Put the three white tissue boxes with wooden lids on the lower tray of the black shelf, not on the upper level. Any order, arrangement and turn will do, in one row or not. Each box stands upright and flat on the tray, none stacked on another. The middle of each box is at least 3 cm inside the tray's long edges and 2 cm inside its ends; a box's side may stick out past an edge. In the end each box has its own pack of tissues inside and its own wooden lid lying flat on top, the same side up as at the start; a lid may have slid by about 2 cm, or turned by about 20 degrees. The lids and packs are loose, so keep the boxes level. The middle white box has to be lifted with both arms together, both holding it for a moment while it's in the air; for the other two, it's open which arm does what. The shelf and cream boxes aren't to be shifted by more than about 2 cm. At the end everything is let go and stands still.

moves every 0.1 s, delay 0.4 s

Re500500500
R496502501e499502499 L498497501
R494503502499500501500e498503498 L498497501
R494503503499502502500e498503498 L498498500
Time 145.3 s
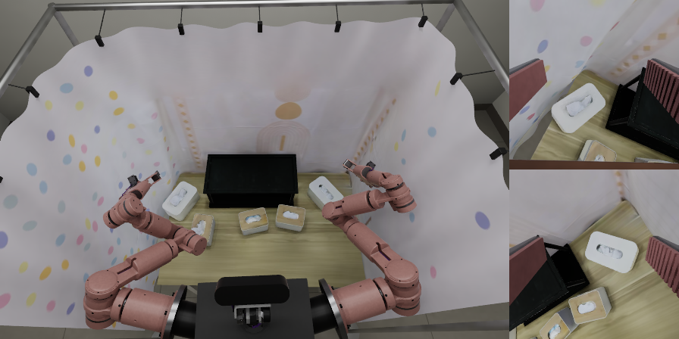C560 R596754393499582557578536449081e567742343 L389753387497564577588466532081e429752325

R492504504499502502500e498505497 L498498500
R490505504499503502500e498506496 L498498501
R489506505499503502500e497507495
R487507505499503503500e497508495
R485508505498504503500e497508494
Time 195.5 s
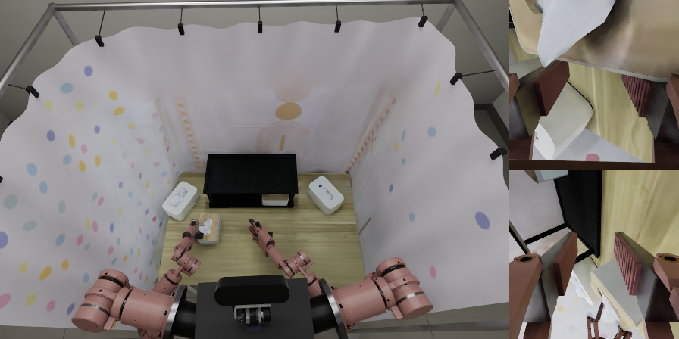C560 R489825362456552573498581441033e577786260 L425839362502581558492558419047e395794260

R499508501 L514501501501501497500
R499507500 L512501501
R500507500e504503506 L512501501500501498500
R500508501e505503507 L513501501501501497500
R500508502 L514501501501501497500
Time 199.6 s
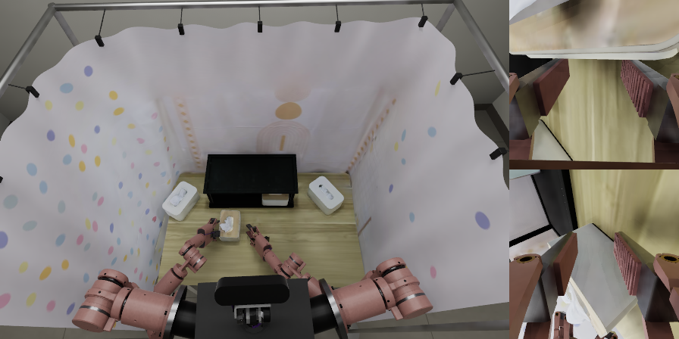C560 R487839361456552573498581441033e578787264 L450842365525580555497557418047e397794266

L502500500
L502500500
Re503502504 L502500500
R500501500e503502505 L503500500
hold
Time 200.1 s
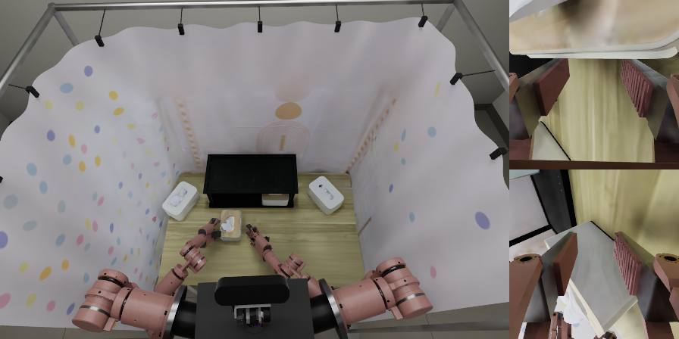C560 R487840361456552573499581441033e578787264 L452842365525579555498558418047e398794266

hold
hold
hold
hold
hold
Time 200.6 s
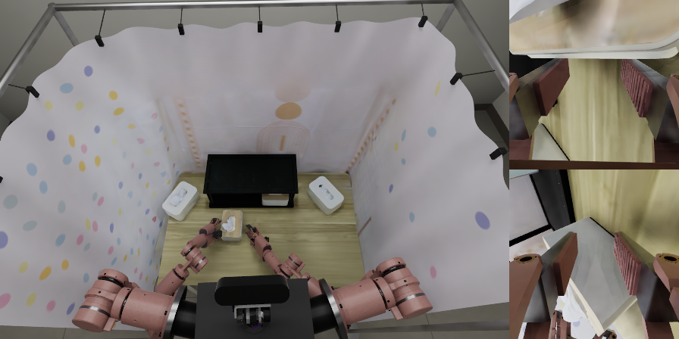C560 R486840361456552573498581441033e578787265 L453842365525579555498558418047e399794266

hold
R498500499 L497499498504499501496
R496500499 L495499496507499501500
R495500499 L494501491509499501492
R495500498 L493499490511498501494
R495500498 L494501488511498502491
R496500499 L497501489511498502494
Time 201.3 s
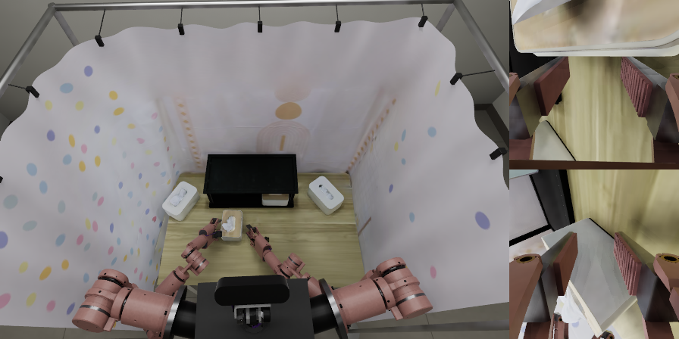C560 R486840360456552573499581441033e578787265 L452841365524576560498562422044e398793261

R496500499 L499501490509498501493
R496500499e501501505 L498502491507499501500
R493500500e498500507 L504501495504500501500e498498495
R489499501 L509502497e502501504
R493500505 L508500503
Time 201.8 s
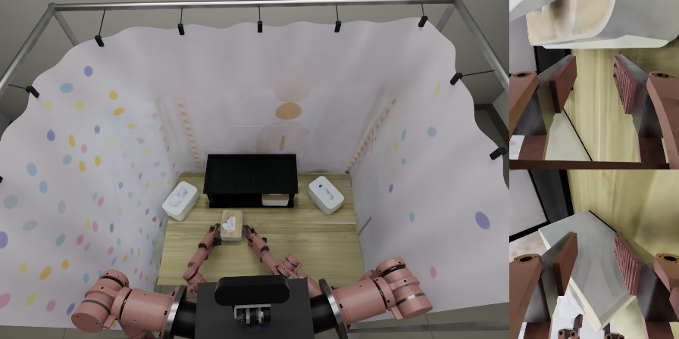C560 R483840360456552573499581441033e575786265 L450840361520562576499578437032e396791246

R499500509 L503500508
R501500509 L502500508
R500499509 L502500506
R498499505 L503499503
R496499501 L505499501e498503508
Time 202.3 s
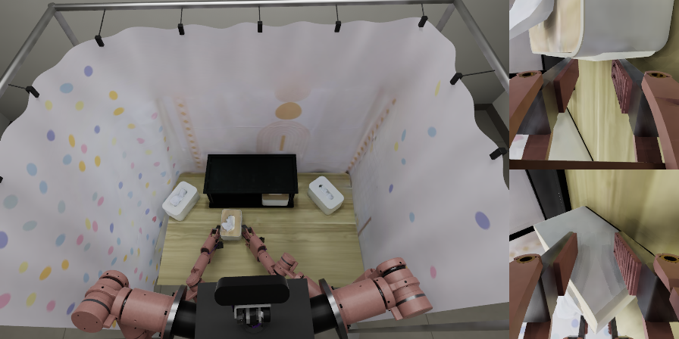C560 R481840362456553573498581441033e573786267 L452841361518559579499580440030e397790244

R497497500e502501506 L504498500e496503507
R498495500e505502506 L502495500
R499490500 L502490499
R499486500 L502487500
R498486500 L503487500
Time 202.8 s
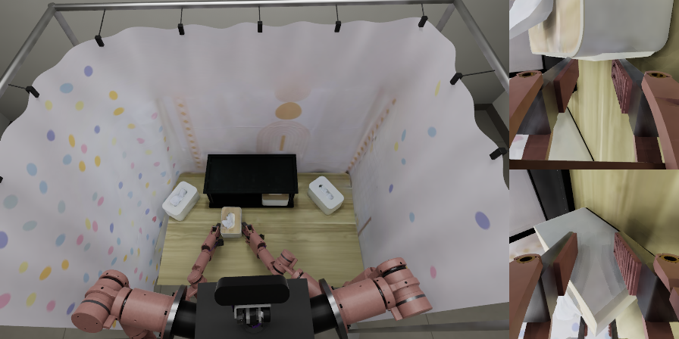C560 R481841364457553573498580441033e573786270 L452841363517559579499580440030e397791247

R498486500 L502487499
R499491500 L502492499
R499497499 L503498500
L502500500e497501504
L502499500
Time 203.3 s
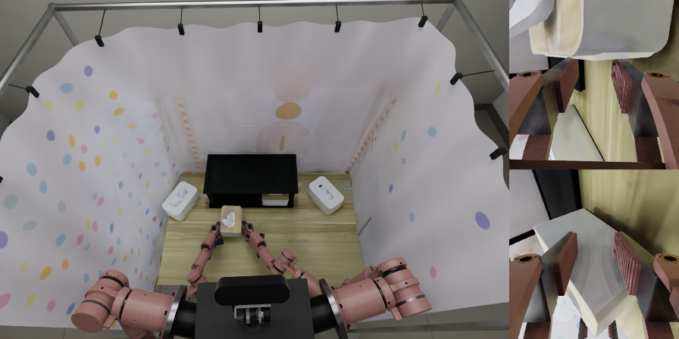C560 R481835364457553573498580440033e574787271 L452835363517559579499580440030e397791247

L502499500
R498499500
L502499500
L502499500
R500499506 L502499506
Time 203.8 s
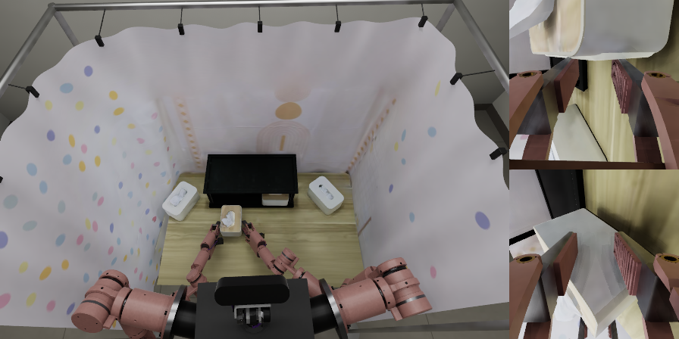C560 R481834364457553573498580440033e574787272 L452834363517559579499580440030e396791249

R501499512 L502499511
R500498513 L502499513
R500498513 L502499514
R500499513 L503499514
R500499514 L503499513
R500499514 L502499514
R500498513 L502499513
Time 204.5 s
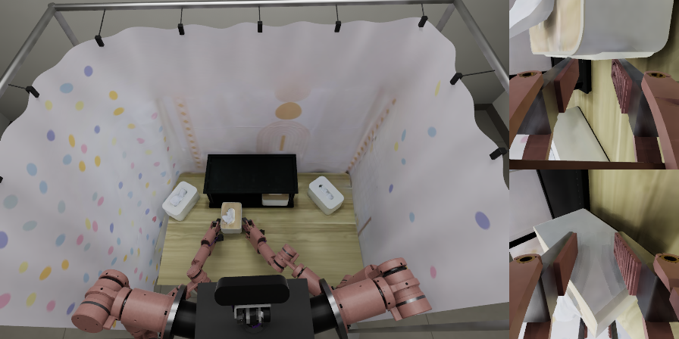C560 R481834369457553573498580440033e574787276 L452834368517560578499580440030e397792253

R500498513 L503499513
R500499514 L502499514e499502518
R500499514 L502499514e498502518
R499499514 L502500514
R499499512500500499500 L502500512
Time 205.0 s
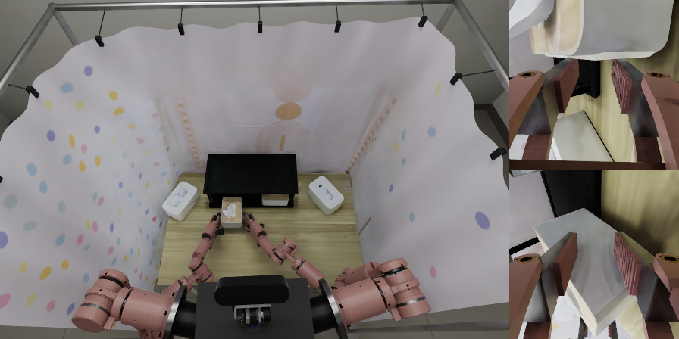C560 R482835376457553573498580440033e574787282 L452834375517560578499580440030e398793259

R500499512 L502499512
R499499513 L502499513
R499499514501501499500 L502499514
R500499514 L502500514
R499498509e501498510 L502499510
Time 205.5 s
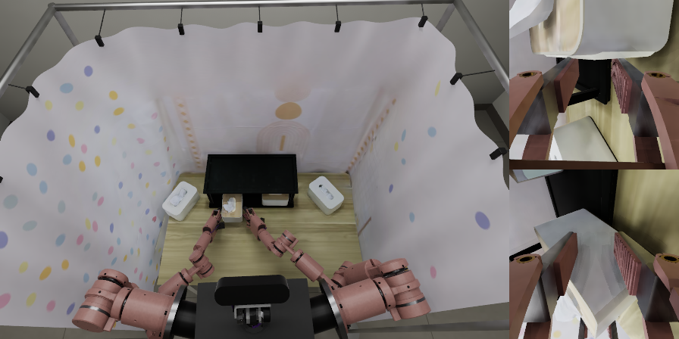C560 R482835384458554573498580440033e573786288 L452835382517560578499580440030e398794267

R499498510 L502499510
R499499513 L502500513
R500499513 L502500514
R500499513 L502500513
R499499513500500499500 L502499513
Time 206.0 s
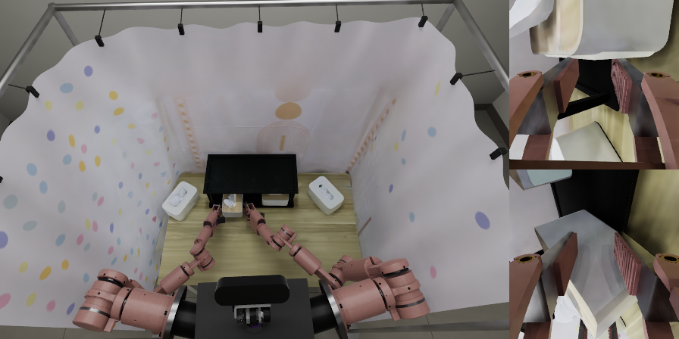C560 R482835390459554574498580440033e571784294 L453835389517559578499580440030e398794273

R499499514 L501500514
R500499514 L501500514
R500499510501501500500 L502499511
R499500511e494495506 L502500511
R499501512 L502502513
